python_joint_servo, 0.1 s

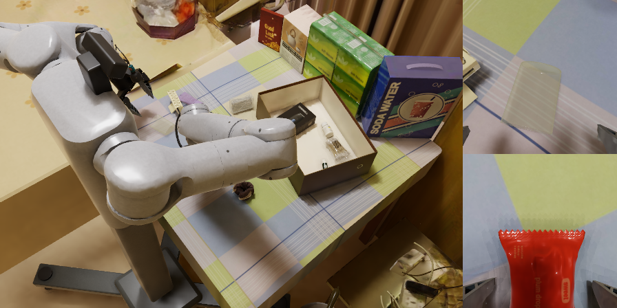R joints -11 -76 -34 -102 108 36 -41, 301 48 22, 20 14 -97, 89 -43 13, 61. L joints 160 -28 -127 -120 -22 18 -43, 230 298 94, 29 -45 -85, -84 -54 0, 83. Camera -116 -616 1174, 35 45 -82, 80 -60 0
right.servo_j([-0.194, -1.334, -0.598, -1.780, 1.893, 0.624, -0.709])
right.gripper.move(0.061)
left.servo_j([2.790, -0.491, -2.208, -2.088, -0.390, 0.318, -0.758])
left.gripper.move(0.083)

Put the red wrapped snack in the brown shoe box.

right.servo_j([-0.201, -1.340, -0.600, -1.770, 1.890, 0.622, -0.704])
right.gripper.move(0.062)
